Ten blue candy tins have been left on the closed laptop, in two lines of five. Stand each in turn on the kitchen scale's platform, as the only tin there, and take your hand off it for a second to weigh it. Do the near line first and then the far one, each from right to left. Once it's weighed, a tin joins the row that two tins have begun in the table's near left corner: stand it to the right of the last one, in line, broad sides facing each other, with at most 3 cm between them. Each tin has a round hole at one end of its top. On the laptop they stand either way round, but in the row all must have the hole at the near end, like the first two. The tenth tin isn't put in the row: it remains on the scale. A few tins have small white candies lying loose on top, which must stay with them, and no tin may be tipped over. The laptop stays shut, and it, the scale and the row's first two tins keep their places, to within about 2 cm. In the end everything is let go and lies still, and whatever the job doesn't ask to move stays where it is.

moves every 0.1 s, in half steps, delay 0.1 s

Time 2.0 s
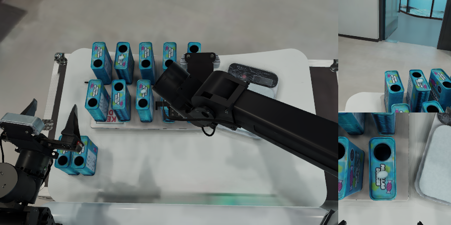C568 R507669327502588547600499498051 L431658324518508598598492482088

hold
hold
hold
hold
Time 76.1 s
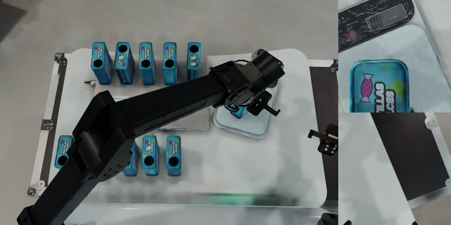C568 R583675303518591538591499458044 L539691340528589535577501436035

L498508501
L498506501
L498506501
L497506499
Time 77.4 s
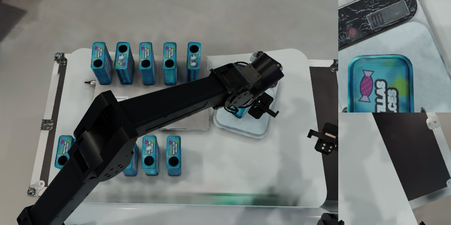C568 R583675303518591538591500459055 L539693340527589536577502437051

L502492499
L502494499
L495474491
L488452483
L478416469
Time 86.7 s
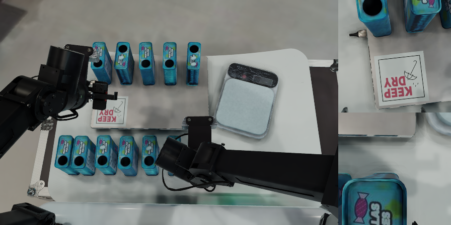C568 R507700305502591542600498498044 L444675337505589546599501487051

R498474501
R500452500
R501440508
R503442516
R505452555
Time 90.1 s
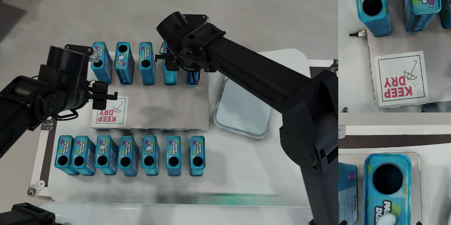C568 R505688364505589546600499492050 L444675337505589546599501487051

R504512513
R504514513
R506514513
R506512513
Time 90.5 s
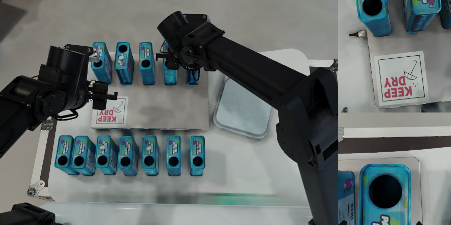C568 R506690366505589546600499492050 L444675337505589546599501487051

R504512513
R504512511
R504510507
R503504503
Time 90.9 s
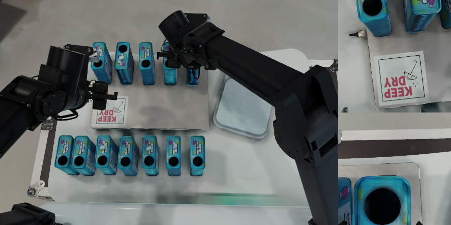C568 R506692368505589546600499492050 L444675337505589546599501487051

hold
hold
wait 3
R503502501500500500473
R500502500500500500473
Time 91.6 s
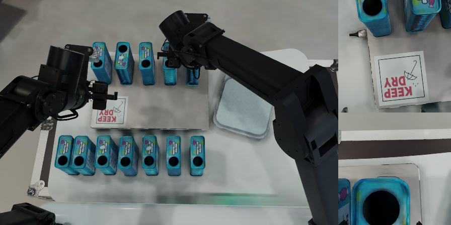C568 R506693368505588546600499492045 L444675337505589546599501487051

R500502500500500500485
R500502500500500500489
R500502500500500500489
R500500500500500500489
R501486497500498500490
R503472497500494500490
R523464480498468501490
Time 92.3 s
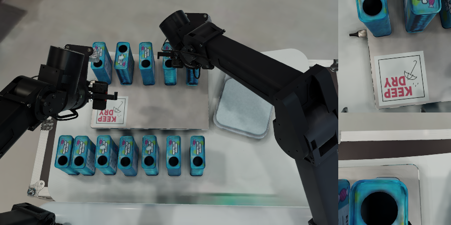C568 R506692368505589546600498492035 L444675337505589545599501487051

R540458468500444500490
R553458462505420503490
R556466459508404504490
R554474451505394503490
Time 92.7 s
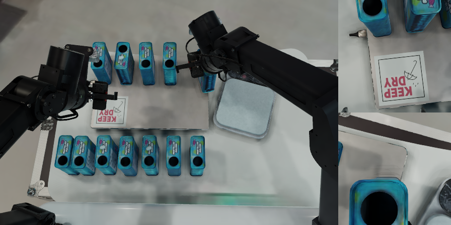C568 R516688360488590541596500529035 L444675337505589545599501487051

R551476450508392504490
R552480447506394504490
R553482443506396504490
R548488440503402503490
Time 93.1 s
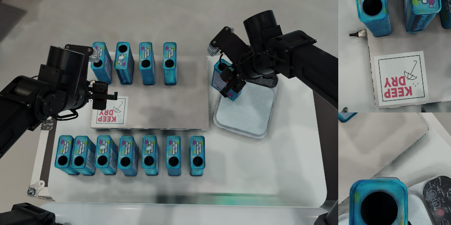C568 R529685351464590526560501580035 L444675337505589545599501487051

R544490440501408504490
R530494450502426506490
R523500461500442506490
R507508475498466507490
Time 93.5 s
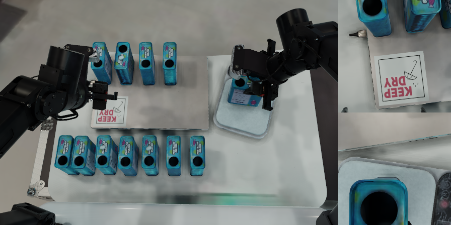C568 R539685342456589506514500599035 L444675337505589545599501487051

R496510487498484507490
R489512493500494506490
R489514493498498507490
R490514495498498507490
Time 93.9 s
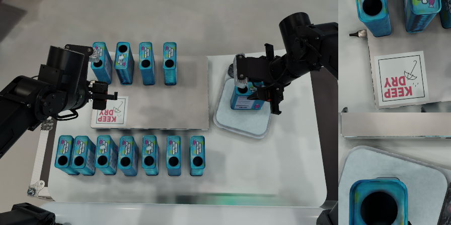C568 R540688341455589502504500600035 L444675337505589545599501487051

R490512495498498507490
R492506494
R496504493
R496504493
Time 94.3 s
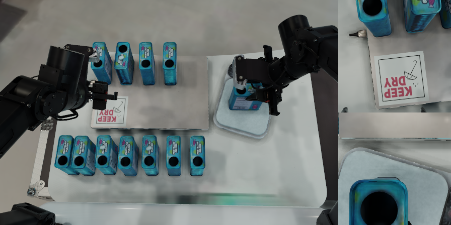C568 R539690341454589502503499600035 L444675337505589545599501487051

R496504493
R495504491
R496504493
R496504493
R496504493
R496504493497500503540
R496504493497500503540
R496500493496500501540
R497496497498500501521
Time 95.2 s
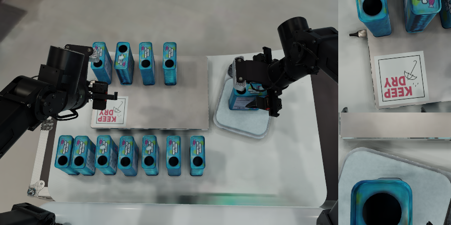C568 R539691340453588501503500600078 L444675337505589545599501487051

R497496497498500501508
hold
hold
hold
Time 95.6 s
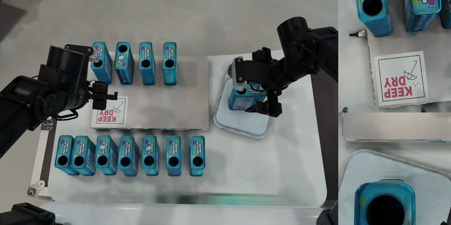C568 R539691340453588500503501600086 L444675337505589545599501487051

hold
R502500499500500487500
R503500501500500475500
R506502500499500465500
R510502499498502463500
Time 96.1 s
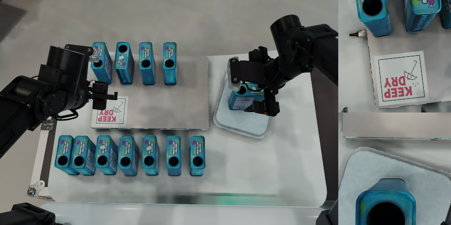C568 R538690340463593500501500600086 L444675337505589545599501487051

R512506498498502475500
R510506499498502488500
R509504501500502494500
R507502502
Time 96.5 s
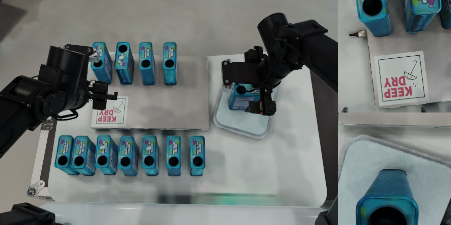C568 R539690340472596499501501600086 L444675337505589545599501487051

R507502502
R505502503
R504502501
hold
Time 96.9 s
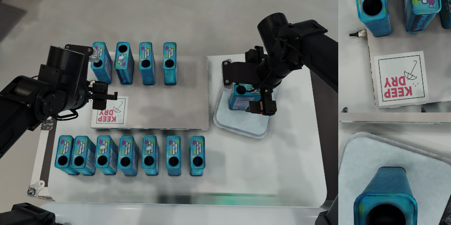C568 R539690340474596500502501600086 L444675337505589545599501487051

hold
hold
hold
R500500500500500500460
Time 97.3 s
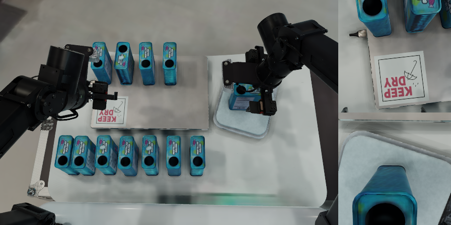C568 R539691340474597500502501600086 L444675337505589545599501487051

R500500500500500500460
R500500500500500500460
R500500500500500500470
R500500500498500501483
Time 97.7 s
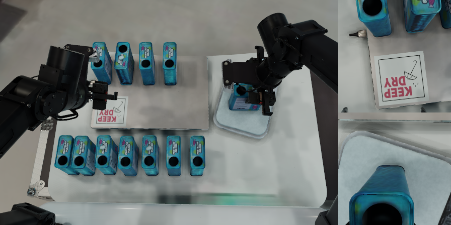C568 R539691340474597500502501600038 L444675337505589545599501487051

R499500498498500501489
R499500498498500501489
R500500500500500500489
R499484496500498500490
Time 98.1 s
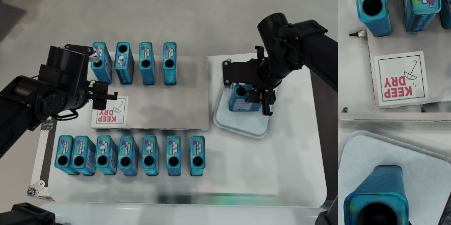C568 R539691340474597500502501600035 L444675337505589545599501487051

R496468495500494500490
R484464471500464500490
R471468450503436501490
R459482419501404502490
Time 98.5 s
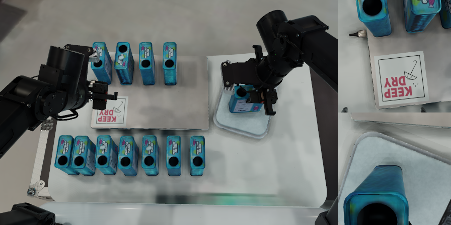C568 R538687337475597495490502599035 L444675337505589545599501487051

R454490403501386504490
R452498398501378502490
R455500399501376502490
R459510404501378502490
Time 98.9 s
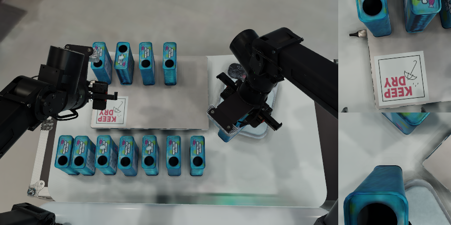C568 R529686319483596479428502569035 L444675337505589545599501487051

R461518405501382502490
R473534431501412502490
R486546456501442502490
R496548487502472499490
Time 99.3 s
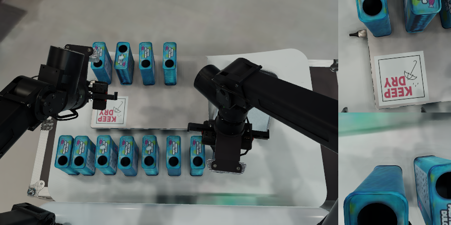C568 R522690303498596472401501511035 L444675337505589545599501487051

R497544499502488499490
R499534503
R500528500
R502516499
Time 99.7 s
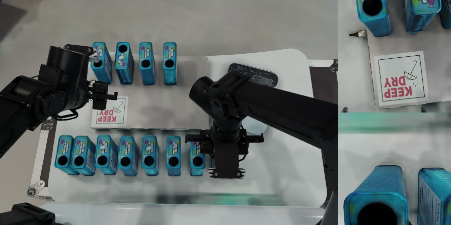C568 R521698302500596473400501503035 L444675337505589545599501487051

R502506499
R502506499
R503506501
R503506501
R502506499
R502504499
R504504501
R504504501
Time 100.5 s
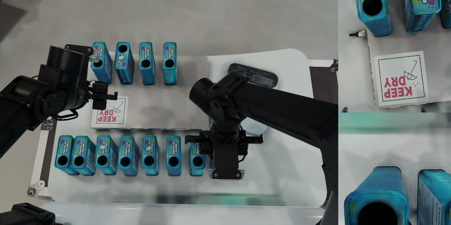C568 R521699302499596472400500503035 L444675337505589545599501487051

R503504501502498499514
R504504501502498499510
R504502501499500498505
hold
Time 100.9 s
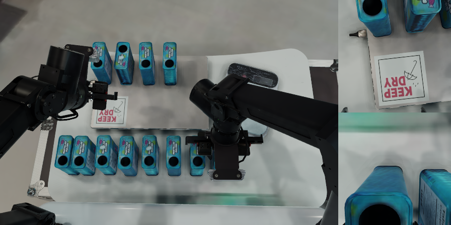C568 R521700302500596473400500503044 L444675337505589545599501487051

hold
hold
R499474498
R500452500
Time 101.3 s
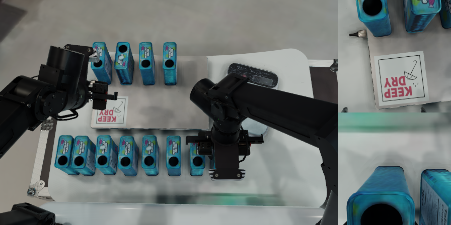C568 R521699302500596473400501503044 L444675337505589545599501487051

R497440503500508500500
R494442506498516501500
R481454527494552502500
R471462547490586503500
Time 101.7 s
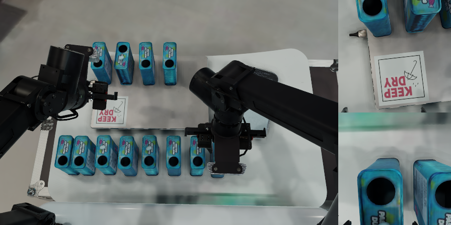C568 R520688305496596473401500514044 L444675337505589545599501487051

R461476561489610504500
R458484564487620504500
R451488568490624509500
R448488574493626511500
